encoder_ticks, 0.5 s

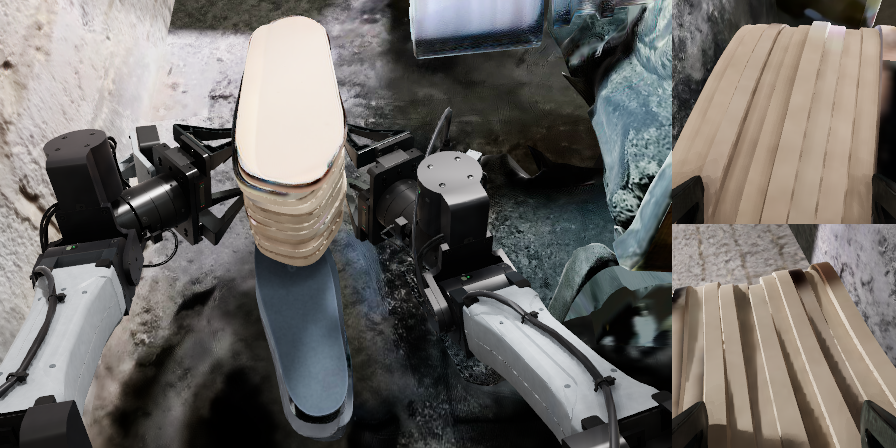R joints 19 91 51 25 -16 95, 436 6 224, 79 57 -24, -29 0 -96, 75. L joints 10 90 56 6 53 -74, 427 136 223, 67 -69 -29, 29 -11 95, 83. Camera 4 0 827, 50 3 -87, 2 -100 -2
2265,3079,2628,2335,1867,3131,75,2164,3068,2682,2112,2651,1202,83

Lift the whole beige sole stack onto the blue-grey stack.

2363,2766,2427,2287,1771,3138,75,2178,2672,2440,2012,2755,1185,83
